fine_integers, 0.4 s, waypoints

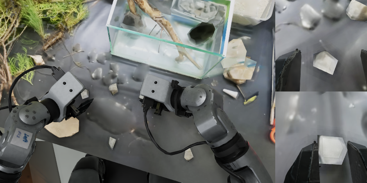R 265 -51 27, 19 63 -76, 96 -29 0, 23. L 268 101 46, 47 -52 -71, -73 -68 1, 49. Camera 149 7 713, 18 -6 -98, 0 -100 6
26501,-5078,2725,-20926,-15527,-7760,2339,26784,10065,4590,24322,-10584,9932,4926

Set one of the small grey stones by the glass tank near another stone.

26299,-5141,1330,-20942,-15527,-7608,0,26784,10073,4585,24314,-10586,9942,4832
